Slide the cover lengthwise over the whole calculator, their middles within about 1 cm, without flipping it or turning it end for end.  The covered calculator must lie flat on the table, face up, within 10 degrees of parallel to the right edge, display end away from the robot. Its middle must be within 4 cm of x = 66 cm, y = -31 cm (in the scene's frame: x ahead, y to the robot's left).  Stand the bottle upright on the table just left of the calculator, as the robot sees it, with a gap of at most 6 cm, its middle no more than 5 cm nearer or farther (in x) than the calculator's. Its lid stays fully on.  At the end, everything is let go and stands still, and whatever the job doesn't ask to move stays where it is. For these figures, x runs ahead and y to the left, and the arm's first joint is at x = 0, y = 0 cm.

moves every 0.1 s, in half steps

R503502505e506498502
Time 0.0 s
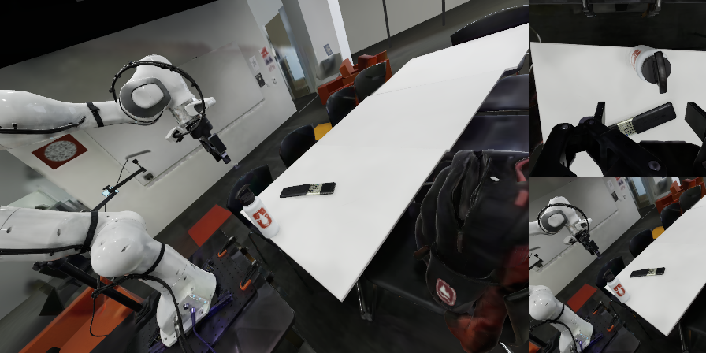C527 R434547395499600500438499579083e346463317

R506506521501506503500e518492510
R513514544503514503500e539486521
R522524574504522506500e565478538
R528538606508532509500e593472558
R533554631506540513500e615472580
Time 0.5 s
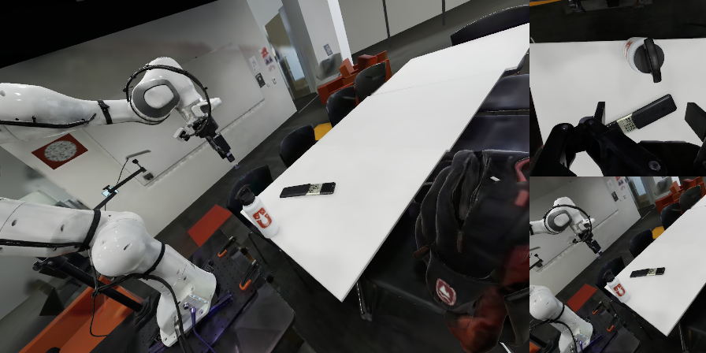C527 R437550404497600502447497585083e353461322

R537572651506548515500e630476604
R539590664501554515500e637486627
R538612674499558515500e639500648
R534632679496562513500e633518666
R528650679494566511500e620536680
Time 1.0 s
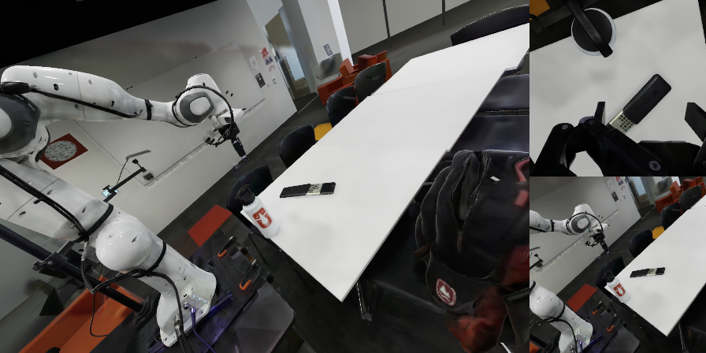C527 R442568433492599506478493597083e374460343

R520666677493568508500e605556688
R511678668490568505500e585574690
R505684653489566501500e563588689
R501684637489564496500e541600677
R497680619490558492500e524606664
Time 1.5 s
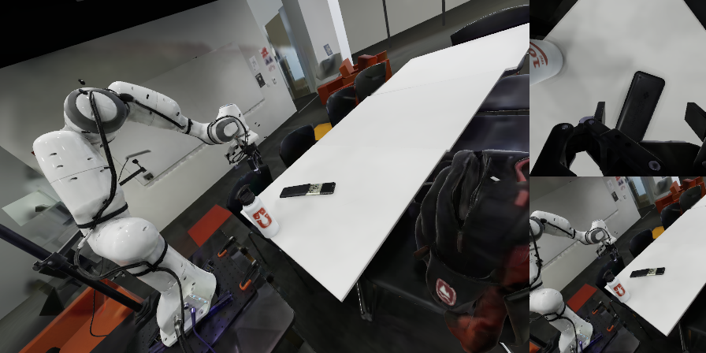C527 R441601460492600503519498598083e388472374

R495668599490552491500e510606644
R494650582493546489500e498602621
R495626566495540490500e491590598
R498596550497532491500e488574574
R501564534498524493500e488552549
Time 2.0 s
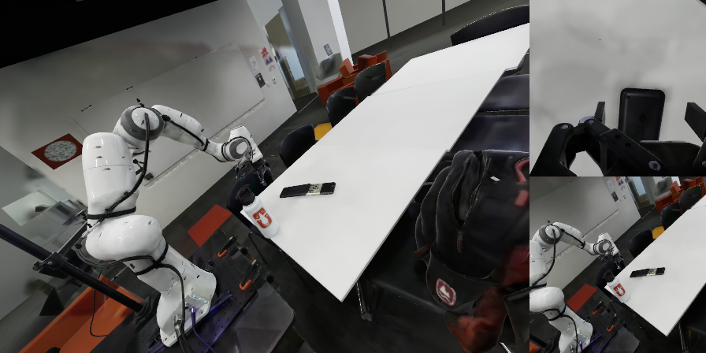C527 R438627473498600500542501591083e388488394

R506532521499514496500e491530529
R506510513501510496500
R506500508503506499500
R503496503503506499500
hold
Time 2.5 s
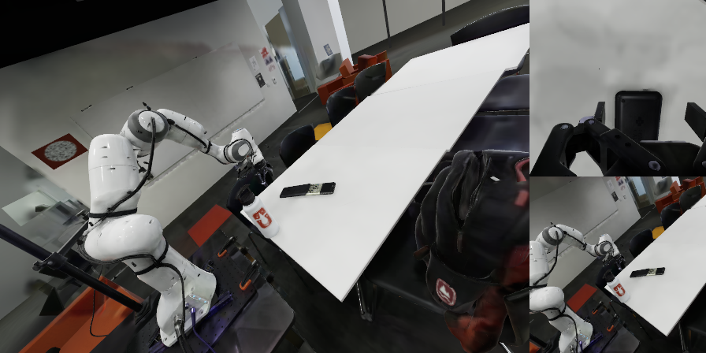C527 R439630475499600500545500589083e388491397

hold
hold
hold
R497502497
R499502497
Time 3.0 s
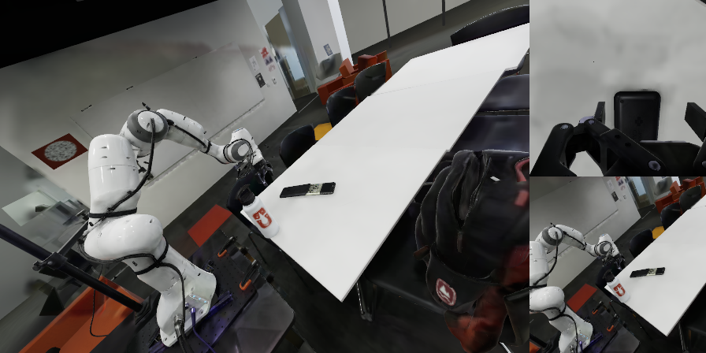C527 R439629475500600500547500588083e387491398

R499502496
R499502496
R499502496
hold
hold
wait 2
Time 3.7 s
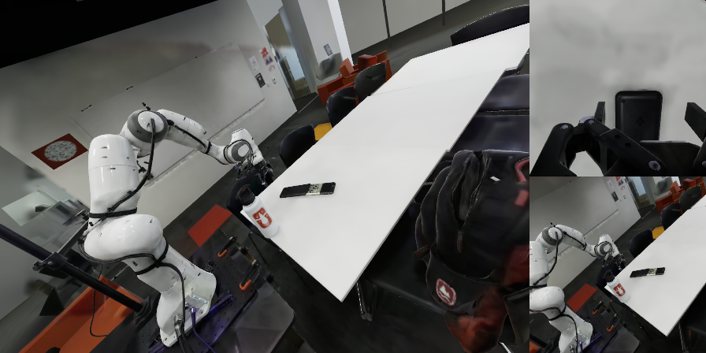C527 R439630475500600500547500588083e387492398

R497508503500500500460
R498520506500500500460
R497550510500500500460
R497576516500500500468
R498574518500498500477
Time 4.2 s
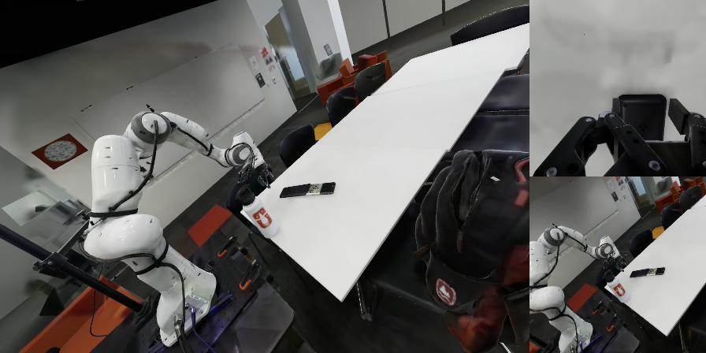C527 R438636474500600500547500588049e387494400

R498580525499498502486
R500582532501498503495
R502570532
R505562529
R506550525
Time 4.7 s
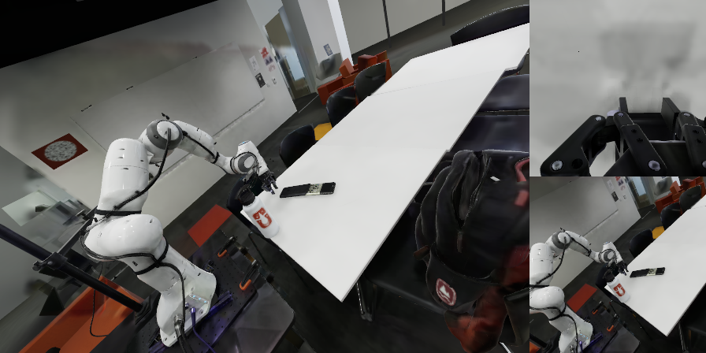C527 R437648476501600499547500588039e388503405

R507544523
R511534518
R515530513
R520520509
R523514506
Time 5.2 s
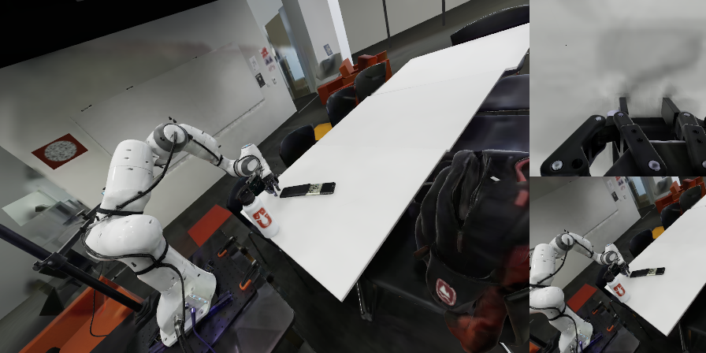C527 R440653475502600499548500588039e390507406

R526508504
R527506502503496505500
R532506500503496505500
R535506497503496505500
R542506493503496505500
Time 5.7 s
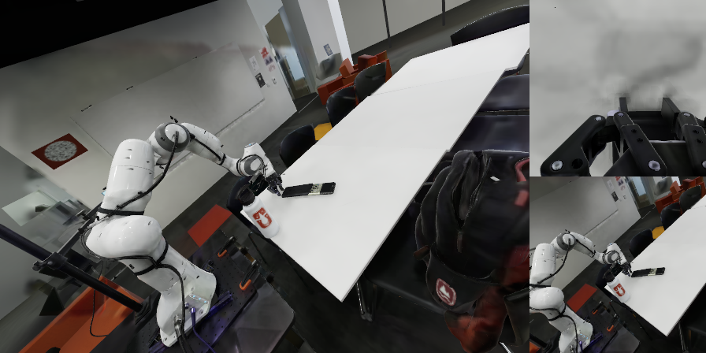C527 R445653473502600499549500587039e393508406

R546506488503496505500
R551508487503494505500
R551508485503494505500
R558508483503494505500
R564506479503494505500
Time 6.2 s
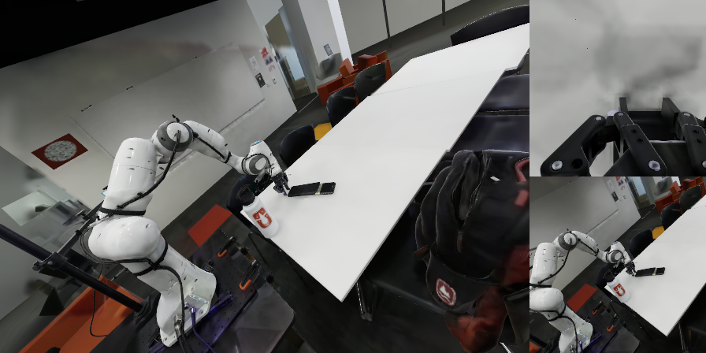C527 R455653468502600499548500587039e398508404

R571506475503496505500
R576506474503496505500
R578506473501494504500
R576506472500494506500
R574506467500490506500
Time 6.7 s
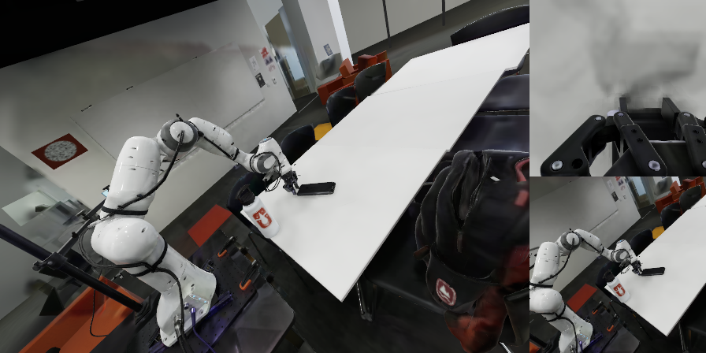C527 R470653460503600500549499587039e405509400

R571506462500484506500
R569506457500478506500
R567508455499472508500
R566506458499470508500
R564506460498470506500
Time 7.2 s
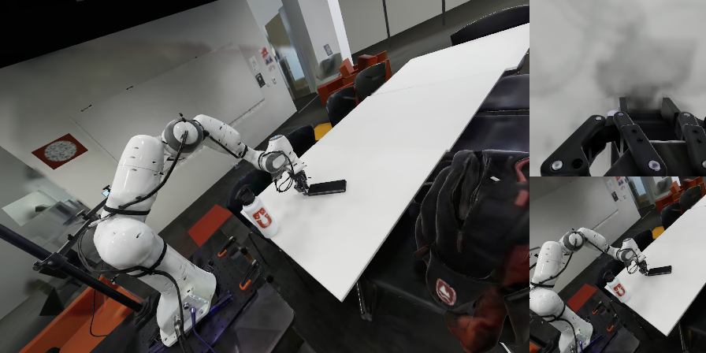C527 R483653451502600501539499592039e412510396

R551506472498476506500
R537506483498480506500
R511498497498484506500
R493490508498488506500
R488474511498480506500
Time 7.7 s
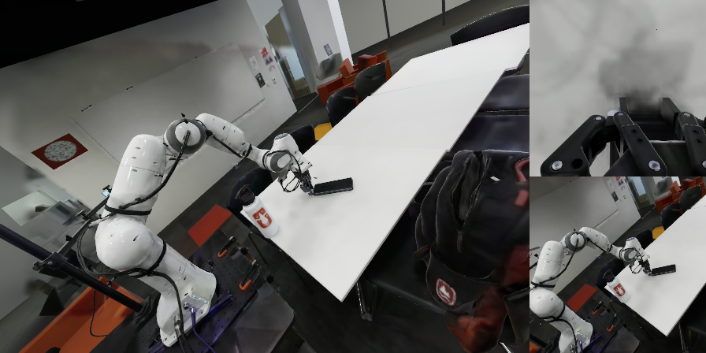C527 R488653448502600501532499595039e415511394

R489456509498470506500
R499444504499458504540
R506436500499452504540
R510446495499446504540
R514458490499444504533
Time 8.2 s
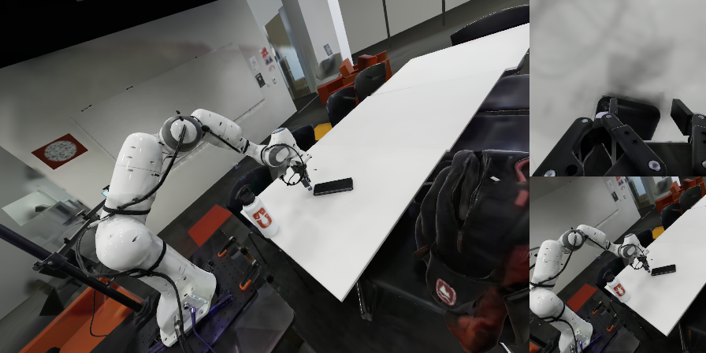C527 R490646450504600502508498600063e415508392

R516470489499444504524
R520476492499442502516
R523478495499442502508
R527478500500442500500
R530478504503442499500
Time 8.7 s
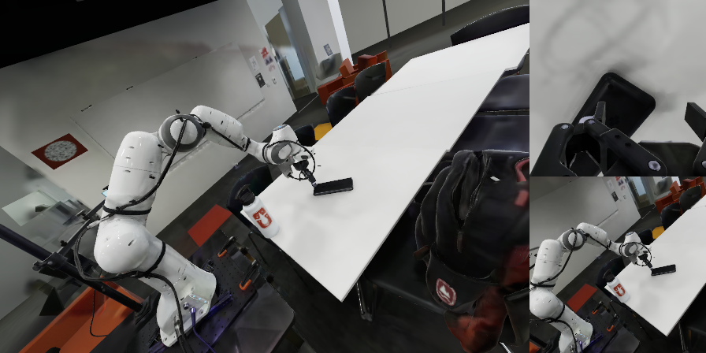C527 R493643450504600503475498597083e419507388

R534478505503442499500
R537478504503442499500
R539478504503442497500
R541480505503444497500
R541482505503444497500
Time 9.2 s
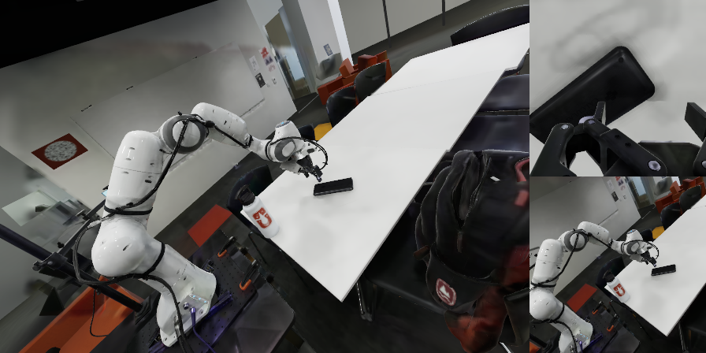C527 R498640451505600507444497583083e423507384

R541484505501444496500
R542486505501442496500
R543490504501442496500
R545492504501442498500
R535496501500458500500
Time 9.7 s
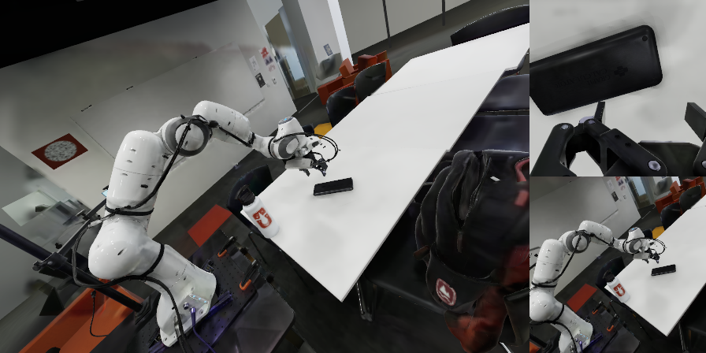C527 R504638452506599510420499560083e426508380

R535496501500462500500
R534496500500464500500
R533494502501464498500
R534494500501464498500
R534494499501464498500
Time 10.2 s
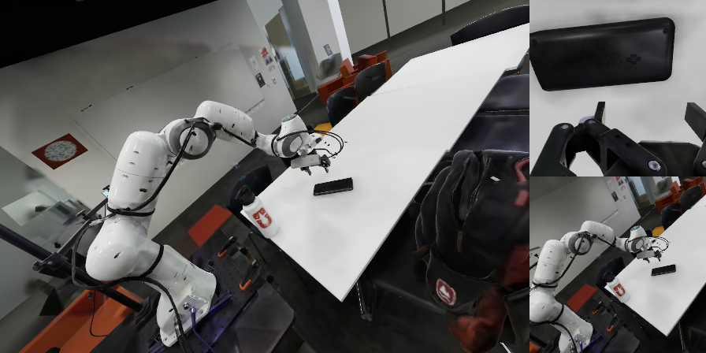C527 R507637453506599513410500543083e429510378

R532494498500470500500
R528496497500474500500
R527496496497478501500
R523498495497484501500
R521498494497490501500
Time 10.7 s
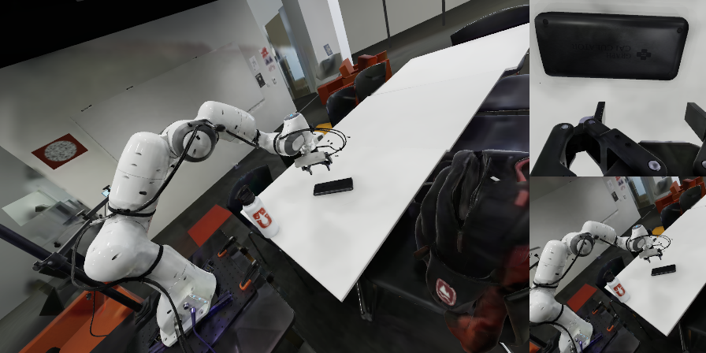C527 R509636453505599514405500532083e430511377

R519498494499494502500
R517498493499494502500
R517498493499494502500
R517498493
R515498492
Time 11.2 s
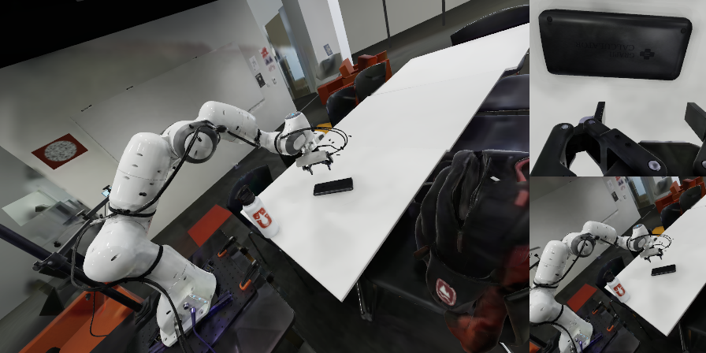C527 R510636453504599514405500530083e431512376

R510500495
R504502499
hold
R497500503
hold
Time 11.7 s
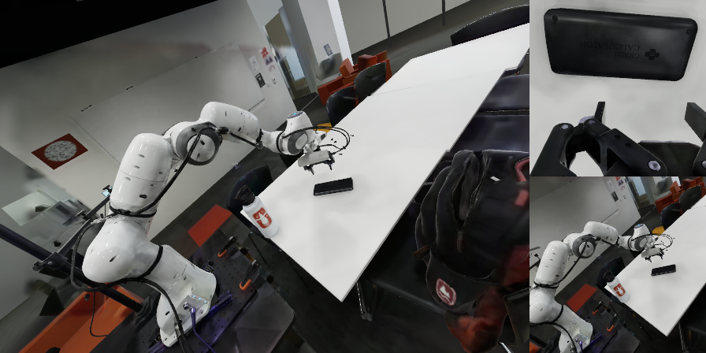C527 R511636453503599514404499529083e432514376

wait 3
R503508503498502499500
R506520508
R512546521496506499500
R519570532496510501500
R520566530496510499500
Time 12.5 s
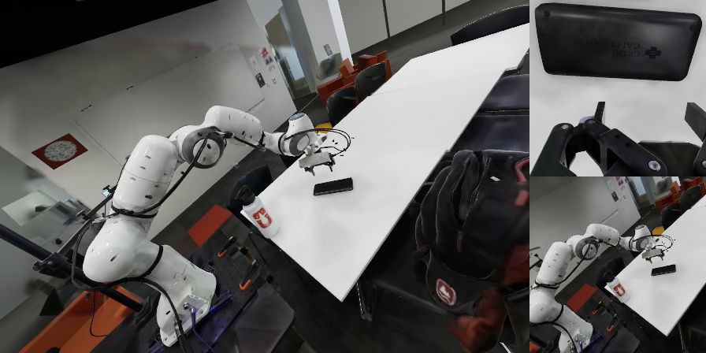C527 R512641455502599513404498530083e433518377

R524568529496512499500
R525564525497512497500
R524554518497510497500
R518550514497508497500
R513542506497506497500
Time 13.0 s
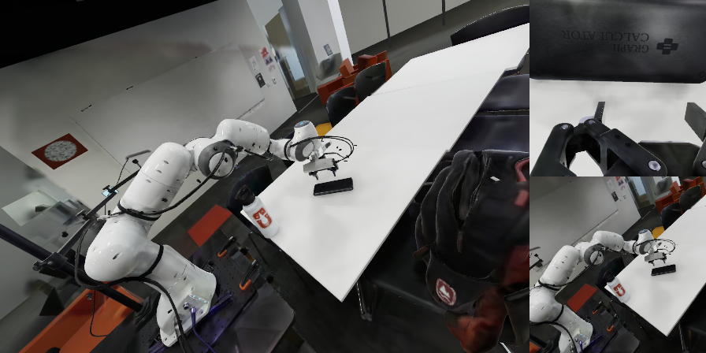C527 R513652458502599512405498532083e433530381

R509538499497506497500
R504526487497506497500
R501514479497506497500
R500506475499504497500
R494500473499502496500
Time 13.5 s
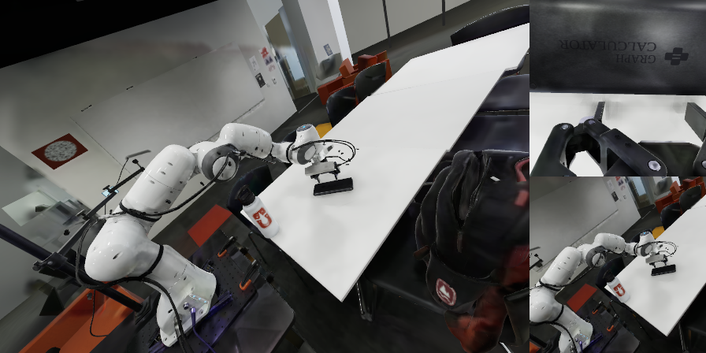C527 R514656456502599511405498533083e434533381

R485500468499494497500
R479496462499484497500
R469490452499472497500
R462486443498464499500
R454484435498456499500
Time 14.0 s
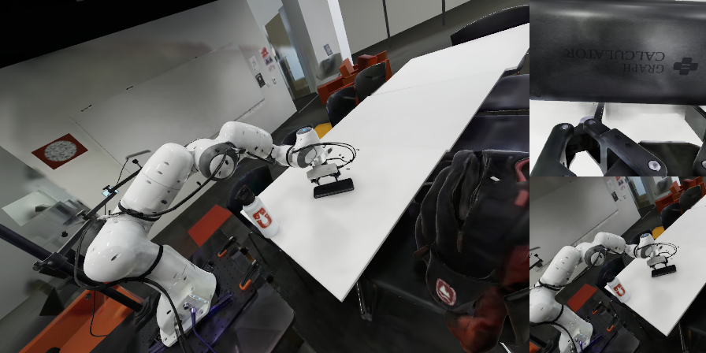C527 R512658451502600510402500519083e435530378

R452484428497452501500
R453482424498448499500
R453482424498448499500
R458482423500446500500
R460482424500446500500
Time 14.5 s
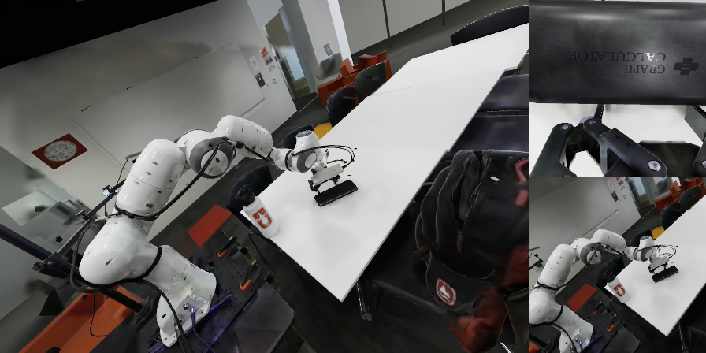C527 R507658439498600507401499486083e437523371

R469482422500446500500
R473484422499446497500
R479484422499446497500
R484484421499446497500
R495484418501448498500
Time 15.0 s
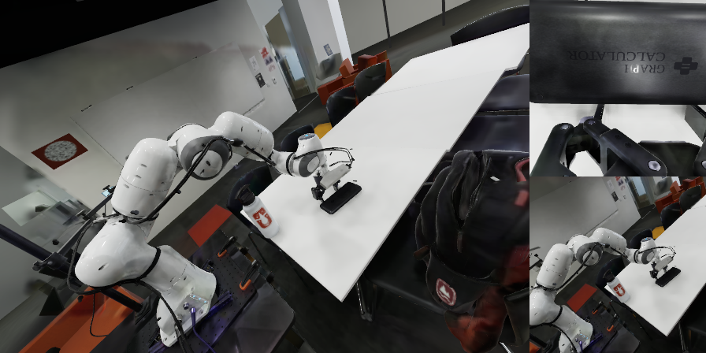C527 R506657425496600504412498453083e440518363

R503484415501448498500
R518484411499458496500
R527484410499466496500
R522484432499476496500
R529484438499490497500
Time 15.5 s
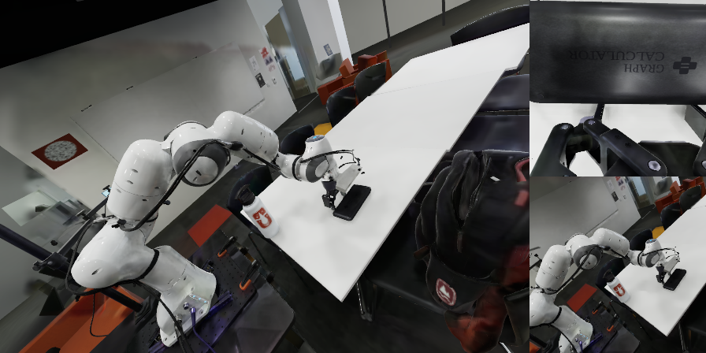C527 R513657410497600502425499434083e442517355

R536484440497500497500
R536486449497506497500
R549486440495510496500
R558490433495514496500
R551492441497514497500
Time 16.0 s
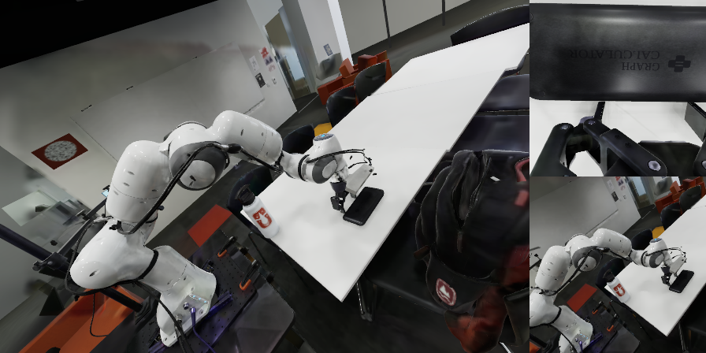C527 R521656400499600500422499437083e443517351

R550498443499512497500
R547502446500512500500
R540506456502508501500
R531506468502506501500
R514498488
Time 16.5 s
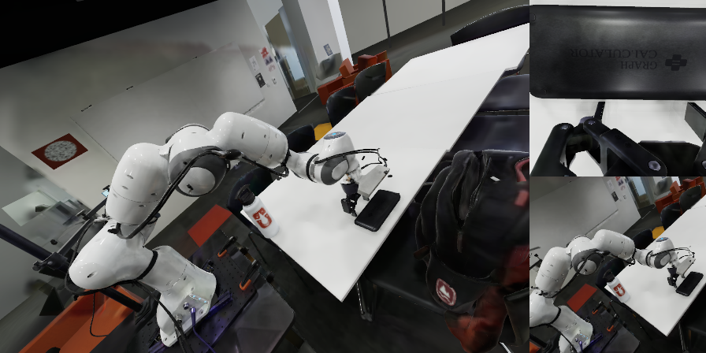C527 R528655390500600498420499441083e444518348

R500490506
R493460515
R487430519
R486404510
R484386499
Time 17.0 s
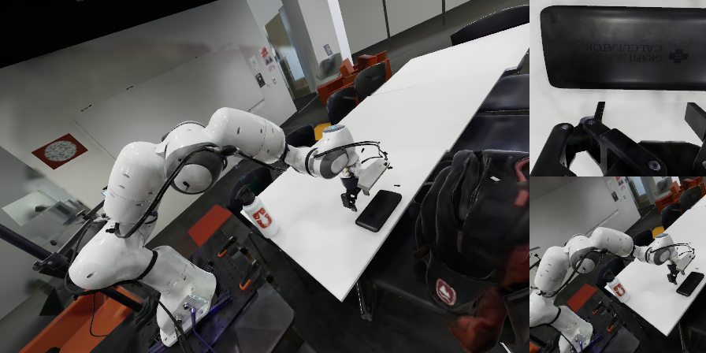C527 R530648392501600499419500441083e443516348

R476400490
R471422486
R468454488
R467478491504502506500
R470490496505502504500
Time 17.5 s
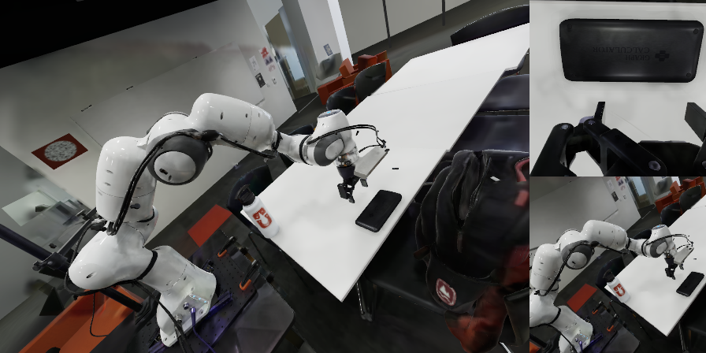C527 R530637391501600498419500441083e440508347

R472492497505502504500
R475490498
R479488501
R483488501
R489492501
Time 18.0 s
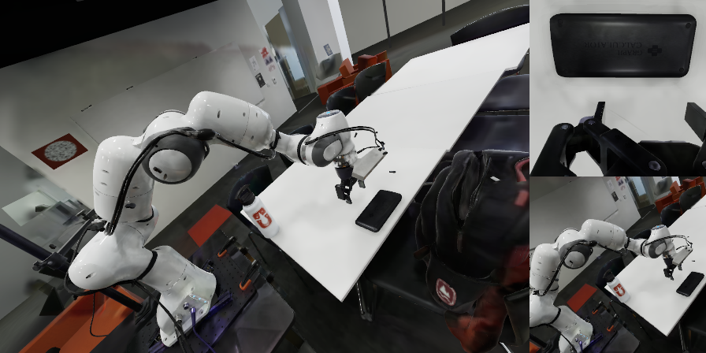C527 R528636390499600499419499442083e440506346

R494496500
hold
hold
R504504501
R506502502
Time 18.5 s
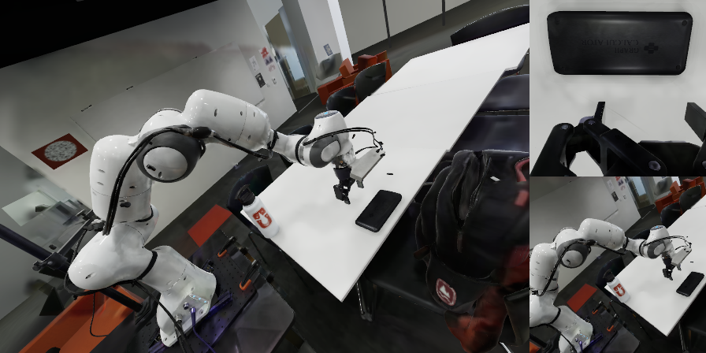C527 R527636390500600500419500442083e439504345

R506502502
R506502502
R506502502
R506502502
R506502502
R497496503500504500472
R488488505500506500472
R461468508498516499474
R435450512498524499483
